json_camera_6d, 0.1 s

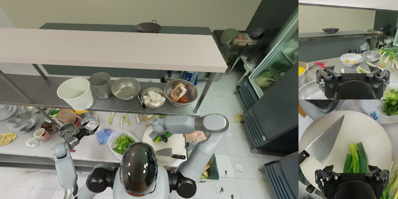R 99 320 1125, 12 51 85, -66 -60 46, 102. L -466 204 1131, 44 -49 75, 89 35 -29, 102. Camera 1249, 0 -63 -77
{"right": {"position": [0.099, 0.320, 1.125], "rotation": [-0.744, 0.614, -0.263, -0.657, -0.600, 0.456], "gripper": 0.102}, "left": {"position": [-0.466, 0.204, 1.131], "rotation": [0.116, -0.800, -0.589, 0.892, 0.345, -0.293], "gripper": 0.102}}

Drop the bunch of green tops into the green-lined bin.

{"right": {"position": [0.097, 0.318, 1.125], "rotation": [-0.708, 0.660, -0.251, -0.686, -0.560, 0.464], "gripper": 0.102}, "left": {"position": [-0.466, 0.204, 1.131], "rotation": [0.116, -0.800, -0.589, 0.892, 0.345, -0.293], "gripper": 0.102}}
